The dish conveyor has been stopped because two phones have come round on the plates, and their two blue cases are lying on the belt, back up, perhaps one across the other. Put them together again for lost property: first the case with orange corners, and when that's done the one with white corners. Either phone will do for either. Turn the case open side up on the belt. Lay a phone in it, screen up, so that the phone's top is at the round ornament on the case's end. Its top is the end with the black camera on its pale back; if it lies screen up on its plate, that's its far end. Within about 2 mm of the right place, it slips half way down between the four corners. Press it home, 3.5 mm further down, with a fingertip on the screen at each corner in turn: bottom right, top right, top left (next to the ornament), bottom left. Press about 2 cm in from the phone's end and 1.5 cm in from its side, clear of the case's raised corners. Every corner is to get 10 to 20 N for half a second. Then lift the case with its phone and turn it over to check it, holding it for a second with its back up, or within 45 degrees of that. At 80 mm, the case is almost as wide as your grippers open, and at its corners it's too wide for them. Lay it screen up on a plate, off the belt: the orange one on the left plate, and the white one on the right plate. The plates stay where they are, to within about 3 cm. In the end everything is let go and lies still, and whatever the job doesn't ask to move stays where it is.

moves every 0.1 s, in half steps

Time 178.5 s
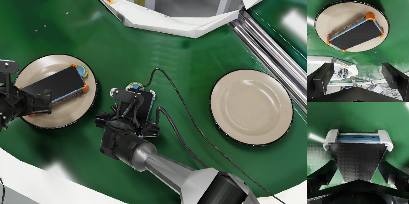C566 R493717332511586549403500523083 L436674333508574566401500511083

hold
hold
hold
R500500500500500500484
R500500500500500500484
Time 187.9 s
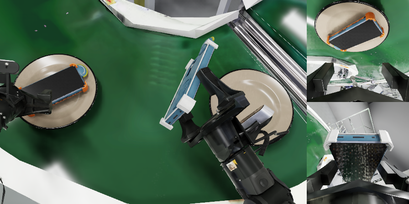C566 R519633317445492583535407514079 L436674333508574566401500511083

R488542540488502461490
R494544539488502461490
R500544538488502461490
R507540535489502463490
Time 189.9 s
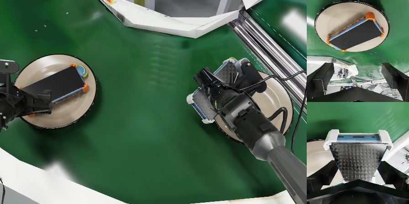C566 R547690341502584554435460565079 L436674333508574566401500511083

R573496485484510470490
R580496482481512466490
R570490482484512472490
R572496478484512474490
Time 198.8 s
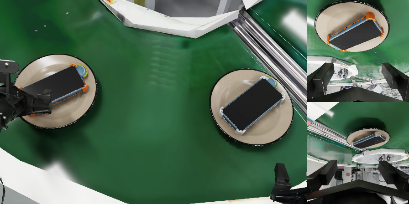C566 R582668288507563577400500508083 L436674333508574566401500511083

R500498502
R500498500
hold
hold
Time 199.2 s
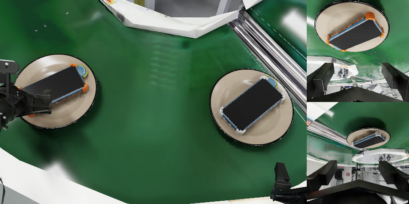C566 R582668288507563577400500508083 L436674333508574566401500511083

hold
hold
hold
hold
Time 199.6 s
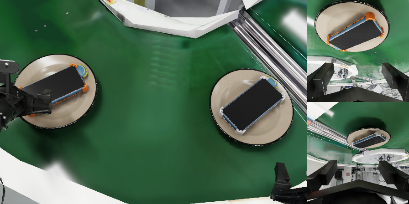C566 R582667288507563577400501508083 L436674333508574566401500511083

hold
hold
hold
hold
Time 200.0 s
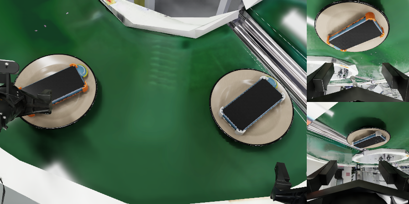C566 R582667288507563577400501508083 L436674333508574566401500511083

hold
hold
hold
hold
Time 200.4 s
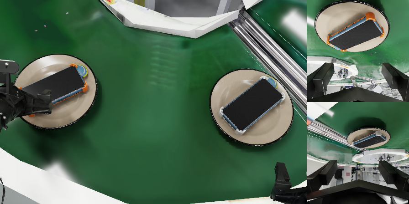C566 R582667288507563577400501508083 L436674333508574566401500511083

done
